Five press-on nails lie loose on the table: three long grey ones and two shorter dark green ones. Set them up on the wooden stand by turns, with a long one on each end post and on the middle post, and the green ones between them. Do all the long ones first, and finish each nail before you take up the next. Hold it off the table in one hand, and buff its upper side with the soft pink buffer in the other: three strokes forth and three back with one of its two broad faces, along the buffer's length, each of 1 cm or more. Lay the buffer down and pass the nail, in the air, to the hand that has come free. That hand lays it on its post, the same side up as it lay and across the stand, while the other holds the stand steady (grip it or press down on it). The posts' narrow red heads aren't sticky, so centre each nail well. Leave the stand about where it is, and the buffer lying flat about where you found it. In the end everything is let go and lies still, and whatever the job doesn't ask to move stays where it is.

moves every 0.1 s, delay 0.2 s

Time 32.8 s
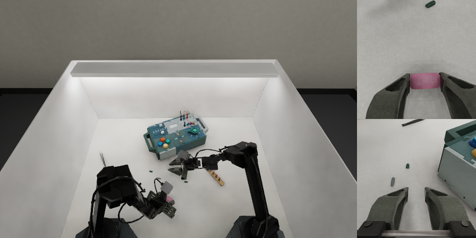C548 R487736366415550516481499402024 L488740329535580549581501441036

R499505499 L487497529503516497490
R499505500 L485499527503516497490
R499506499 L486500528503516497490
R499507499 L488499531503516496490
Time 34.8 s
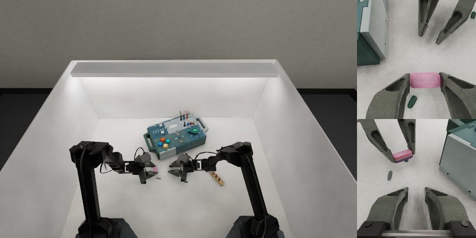C548 R486742367415550516481499402024 L470737365568568527536501407036

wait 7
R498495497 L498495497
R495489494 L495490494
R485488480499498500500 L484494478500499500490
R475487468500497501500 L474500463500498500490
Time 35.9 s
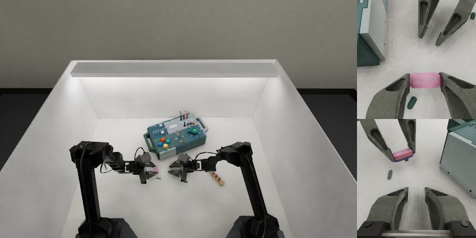C548 R486743367415550516481499402024 L471737365568568527536501407036

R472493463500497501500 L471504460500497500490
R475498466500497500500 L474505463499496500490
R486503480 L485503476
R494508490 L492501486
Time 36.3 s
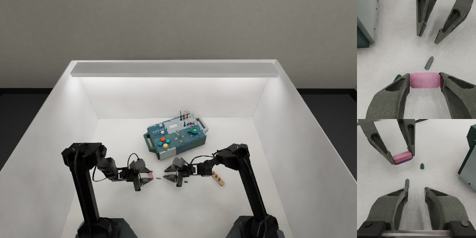C548 R479741357414550513484498401024 L464737355568568528537502407036

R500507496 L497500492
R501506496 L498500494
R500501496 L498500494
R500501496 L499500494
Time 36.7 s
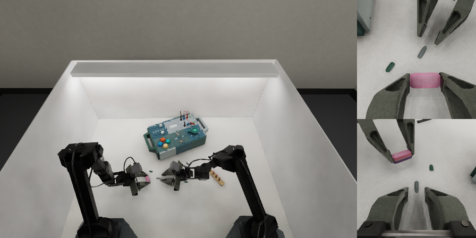C548 R477743354414550513484499401024 L461738351567568529539501408036

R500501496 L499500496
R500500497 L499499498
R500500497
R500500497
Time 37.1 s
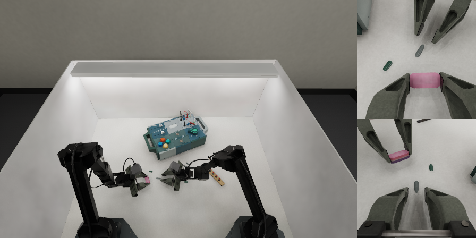C548 R477743354414550513484499401024 L461738350567568529539501408036

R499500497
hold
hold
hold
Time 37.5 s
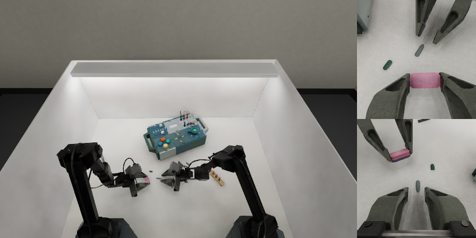C548 R477743353414550513484498401024 L461737350567568529539501408036

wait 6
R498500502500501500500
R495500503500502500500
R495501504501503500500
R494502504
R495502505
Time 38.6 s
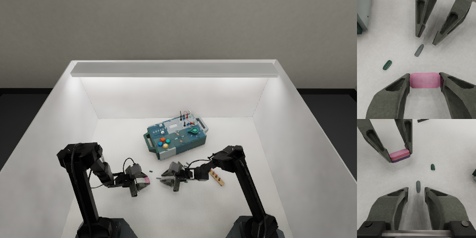C548 R476743353414550514483498401024 L461737350567568529539501408036

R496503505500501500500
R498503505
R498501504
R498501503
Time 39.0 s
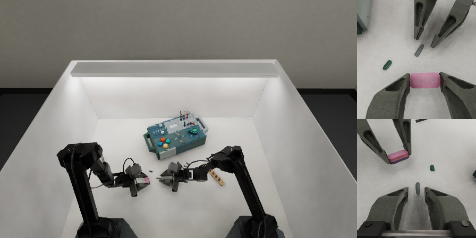C548 R475743354415550515482498402024 L461737350567568529539501408036

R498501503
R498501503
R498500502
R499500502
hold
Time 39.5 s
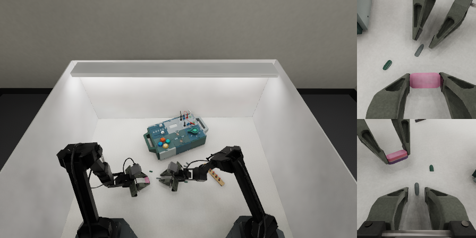C548 R475744354415550516481499402024 L461737350567568529539501408036

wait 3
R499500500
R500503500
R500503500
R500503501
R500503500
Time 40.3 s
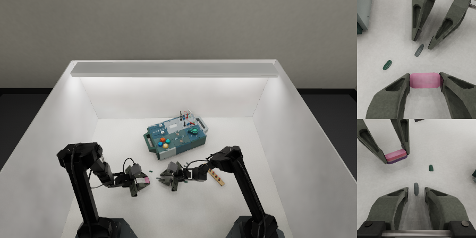C548 R474744354415550516481498402024 L461737350567568529539501408036

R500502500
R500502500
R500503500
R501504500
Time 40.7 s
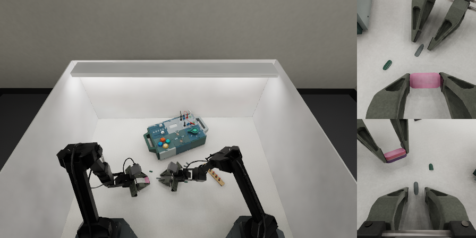C548 R474745355415550516481498402024 L461737350567568529539501408036

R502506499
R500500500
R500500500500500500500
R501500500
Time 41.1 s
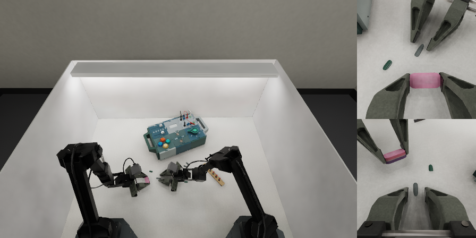C548 R474745355414549516481498402024 L461737350567568529539501408036

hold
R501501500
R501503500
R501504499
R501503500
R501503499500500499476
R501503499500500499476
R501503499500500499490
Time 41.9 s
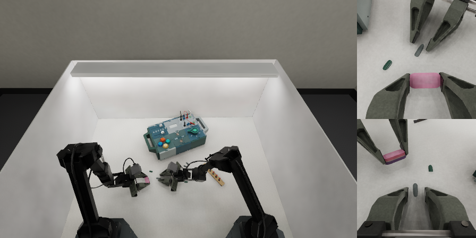C548 R474745355414548516480498402017 L461737350567568529539501408036

R502503498
R501503498
R501503499
R502494497500499499496 L501494500
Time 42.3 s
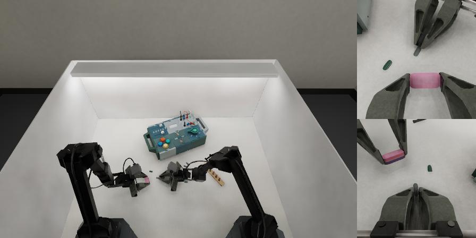C548 R474745355414548517480498402005 L461737350567568529539501408036

R503485497500498499496 L503487499
R514478491500489500496 L518486496498501504490
R524473485500481500496 L533487491497503509490
R536475484501476500496 L548489486496506512490
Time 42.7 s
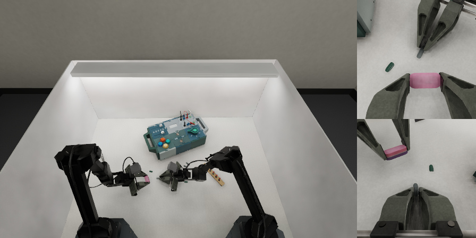C548 R474745355415550515481498402005 L461735350567568530540501408036

R540476485502475500496 L550491486496505513490
R534480485501478501496 L541493490498504511490
R528483486501481501496 L534494496500503509490
R517488492500489500496 L519495502501501505490
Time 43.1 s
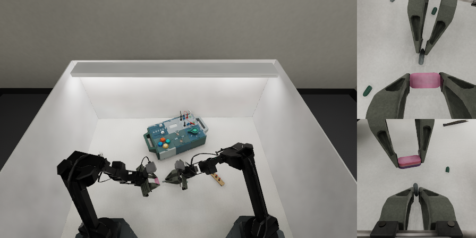C548 R483738348414550491509498400005 L474732346560577522537499407036

R508491499501496500496 L510497505
R503492503 L504497506
R502492505 L504498507
R502493505 L504498506
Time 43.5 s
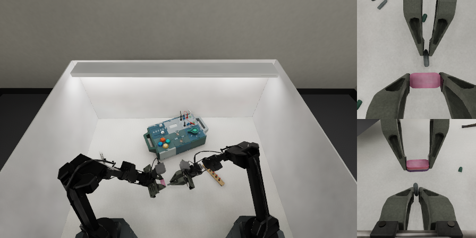C548 R490735343417550476526497403005 L482731343554582519534500406036

R502493505 L504498506
R501494503 L503498504
R501497502 L502499502
hold
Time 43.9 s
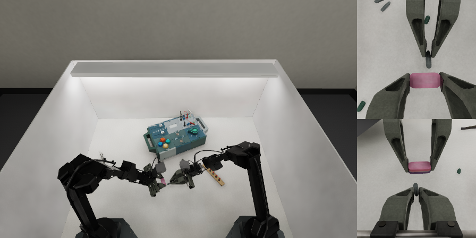C548 R490734344417550477526499404005 L482730344554582520535501406036

hold
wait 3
L503502501
L508503502
L510504503
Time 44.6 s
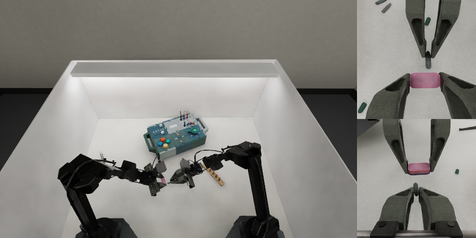C548 R490733344416550477525499403005 L483730345554581521535501406036

L510505502
L508505501
L506504502
L503503501
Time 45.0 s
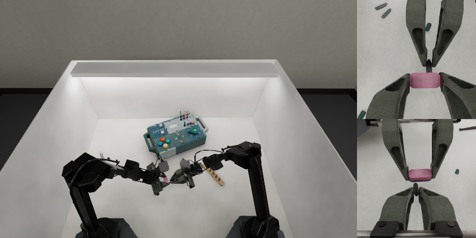C548 R490733344416550477525499403005 L486730346554581521535501406036

L501503500
L500503499
L500502499
L499502499
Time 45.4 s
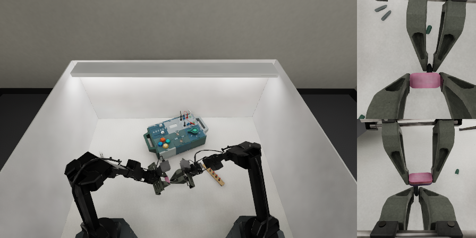C548 R490733344416550477525499403005 L487731347554581521535501406036

hold
L500504500
L500505500
L500506500
L500505500
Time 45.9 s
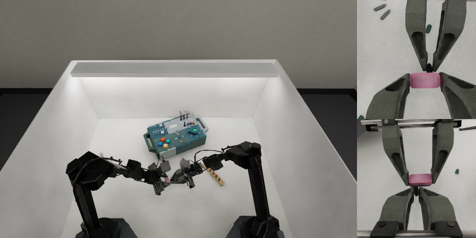C548 R490733344416550477525499403005 L487732347554582521535501406036

L500504499
L500503499
L500502500
L500502499
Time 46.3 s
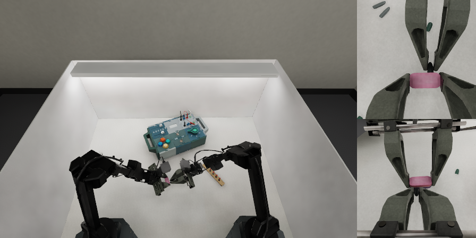C548 R490733344416550477525499403005 L487733347554582521535501406036

L499503500
L500503499
L500500500
L500500500
